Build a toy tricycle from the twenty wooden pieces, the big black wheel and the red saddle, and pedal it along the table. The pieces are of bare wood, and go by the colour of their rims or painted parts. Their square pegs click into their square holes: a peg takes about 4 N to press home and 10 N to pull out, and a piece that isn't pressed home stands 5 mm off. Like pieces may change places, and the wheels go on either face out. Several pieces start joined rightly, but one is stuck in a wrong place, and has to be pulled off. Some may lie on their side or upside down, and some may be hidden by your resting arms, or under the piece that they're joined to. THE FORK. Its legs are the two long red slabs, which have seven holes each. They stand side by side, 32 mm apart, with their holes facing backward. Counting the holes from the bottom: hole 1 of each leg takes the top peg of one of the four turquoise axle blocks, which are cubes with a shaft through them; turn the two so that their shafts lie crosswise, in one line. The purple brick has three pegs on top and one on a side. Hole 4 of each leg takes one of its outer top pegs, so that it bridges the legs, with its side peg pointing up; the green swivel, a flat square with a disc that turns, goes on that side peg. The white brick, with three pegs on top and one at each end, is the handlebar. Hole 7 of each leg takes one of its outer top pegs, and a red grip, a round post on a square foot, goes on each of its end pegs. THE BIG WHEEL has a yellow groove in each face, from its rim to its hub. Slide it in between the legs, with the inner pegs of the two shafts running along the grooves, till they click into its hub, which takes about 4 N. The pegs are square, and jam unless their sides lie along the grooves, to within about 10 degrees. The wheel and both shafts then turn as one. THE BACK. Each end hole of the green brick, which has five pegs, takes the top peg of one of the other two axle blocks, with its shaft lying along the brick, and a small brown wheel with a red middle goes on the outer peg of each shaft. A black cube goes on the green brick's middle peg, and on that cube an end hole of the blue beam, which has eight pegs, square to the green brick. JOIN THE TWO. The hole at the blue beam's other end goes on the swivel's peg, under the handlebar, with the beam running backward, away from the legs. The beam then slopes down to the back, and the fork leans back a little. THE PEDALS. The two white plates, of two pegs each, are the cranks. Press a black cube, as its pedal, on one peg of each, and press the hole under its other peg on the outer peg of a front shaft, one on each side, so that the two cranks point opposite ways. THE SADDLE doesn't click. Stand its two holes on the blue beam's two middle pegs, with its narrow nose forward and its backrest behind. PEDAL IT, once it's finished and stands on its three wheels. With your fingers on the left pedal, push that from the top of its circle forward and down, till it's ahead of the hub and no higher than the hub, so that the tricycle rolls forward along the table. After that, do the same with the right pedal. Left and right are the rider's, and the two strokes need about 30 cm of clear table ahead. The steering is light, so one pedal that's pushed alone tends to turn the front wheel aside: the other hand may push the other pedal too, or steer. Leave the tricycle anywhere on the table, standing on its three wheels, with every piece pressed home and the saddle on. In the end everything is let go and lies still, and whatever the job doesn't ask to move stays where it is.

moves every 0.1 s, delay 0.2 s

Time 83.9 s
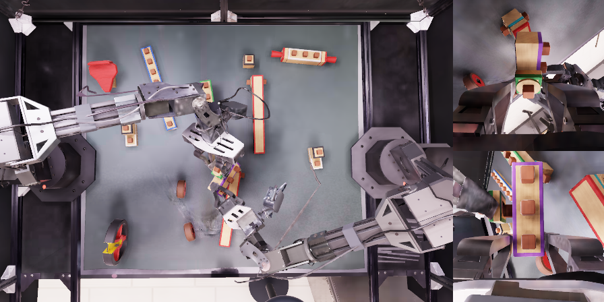C588 R495684231449552569462415536031 L498678239517575437423550539030

L500509492
R499499499 L500508492
L499508493
R499498502 L498507493
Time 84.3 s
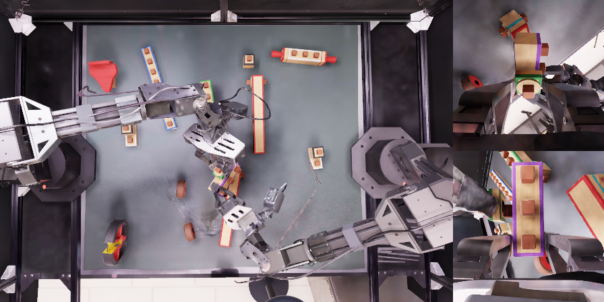C588 R495685231449553568461415536031 L498678239518575437423551539030

R498497502 L498507494
R499498502 L498507494
R498497502 L497507493
R498497502 L498507493
R499498502 L497507493
R499498502 L497507494
R499498502 L497508493
R499497502 L496509492
R499497502 L495509491
R499497502 L494509490
R498496503 L493509490501503500490
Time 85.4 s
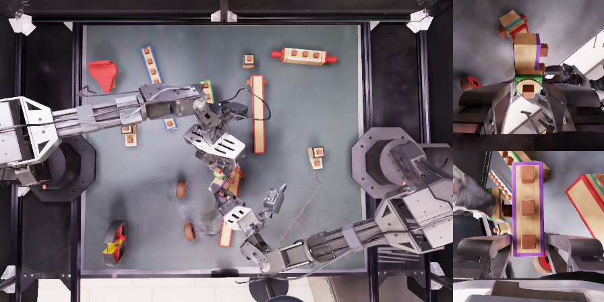C588 R496685231449553568461415536031 L499679238518575436423551538030

R499497503 L492509489501503501490
R499497503 L491510488501503501490
R499496503 L491510487501503502490
R499496503 L491510487501504502490
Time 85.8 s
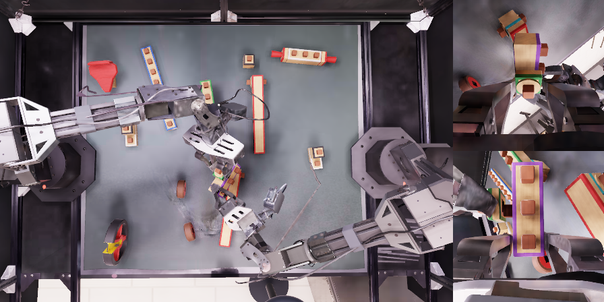C588 R496686230449553568461416536031 L498679238520575436423552537030

R499497503 L492509487501504502490
R499497503 L493510487501504502490
R499497503 L493509488501504502490
R499497503 L494509488501504502490
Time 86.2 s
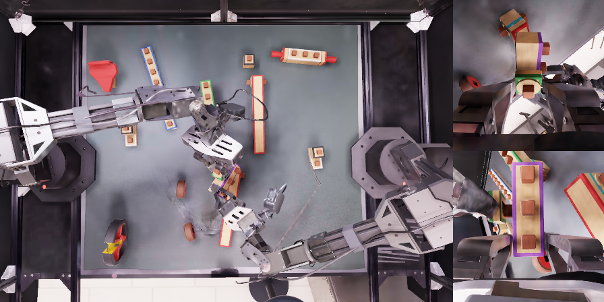C588 R496686230449553568461415536031 L498679238520575437423552537030

R499497504 L494510488501504502490
R499497504 L494509488501504502490
R499497503 L494509488501504502490
R499497504 L494509488501504502490
R499497504 L494510489501504502490
R499497503 L494509488501504502490
R499497504 L493509488501504502490
R499497503 L494509489501504502490
R499498503 L494509488501504502490
R499497503 L494509488501504502490
R499497503 L495507488501504502490
R499498502 L497506487501504502490
R499498502 L499505487500503502490
R499498502 L500504487500503501490
R499499502 L502503486500503501490
R498498501 L503502486500503501490
R498499501 L503501486500504501490
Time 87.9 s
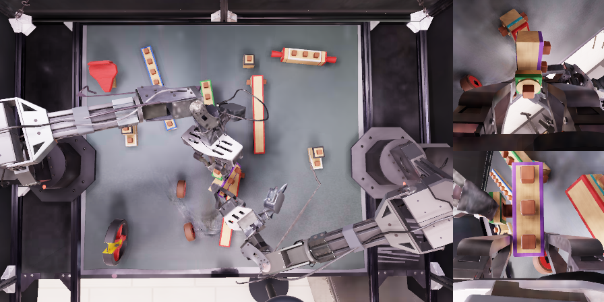C588 R496685231449552569461415536031 L498679238519575437423551538030

R498498501 L504502485500503501490
R498499501 L504502485
R498499501 L503502485
R498499501 L501503486500503500490
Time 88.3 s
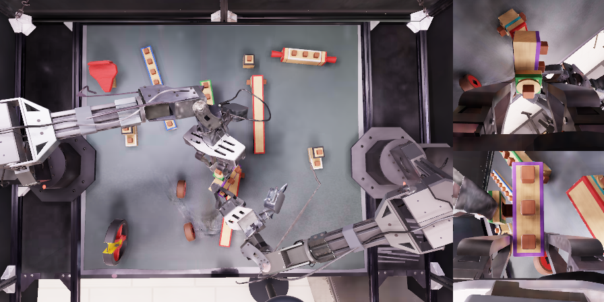C588 R496685231449552569461415535031 L499678238518576437423550539030

R498499501 L501504486500503500490
R498499501 L501504487
R498499501 L501504487
R498499500 L501504487
L501504487
L498505487
R498499500 L496506487
R498499501 L494507487
R498499501 L491507487
R498499501 L489507487500503501490
L488508487500504501490
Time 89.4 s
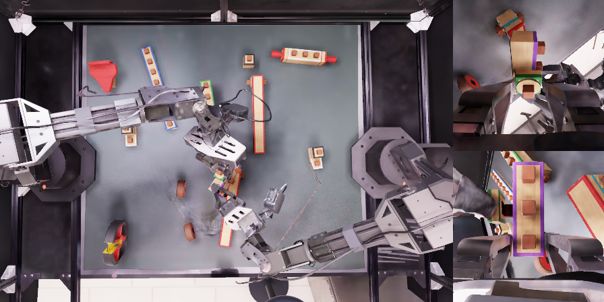C588 R496685231449552569461415535031 L499678237519576437423551538030

L487509487500504502490
L487509488500504502490
L489509489500504502490
L491509489500503502490
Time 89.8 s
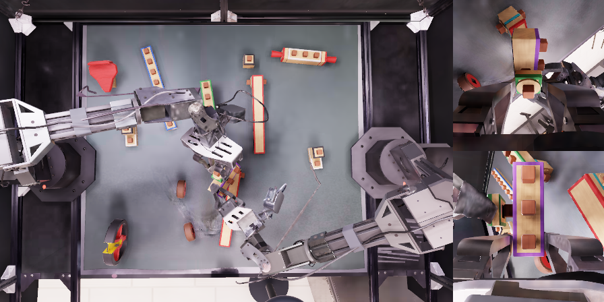C588 R495685231448551568461415535031 L497678237520575437423552538030

L493507490500503502490
L494506491500503501490
L494506490500503501490
L494506490500503501490
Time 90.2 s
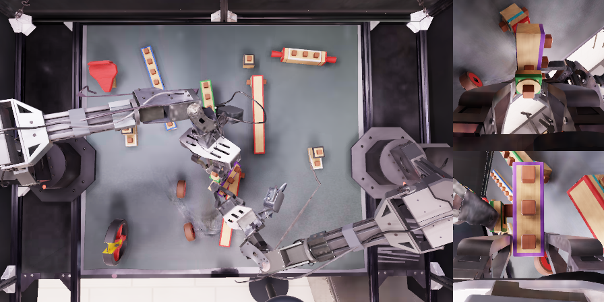C588 R495685231449552569461415536031 L496679236519575437423551538030

L494506490500503501490
L494506490501503501490
L495506491501503501490
L494506490500503501490
L495506490500503501490
L494506490500503502490
L495506491500503501490
L494507490500503502490
L495506491500503501490
L498505493500503501490
L500506495500503501490
L502505498500503501490
L504506500
L506505501
L507505503
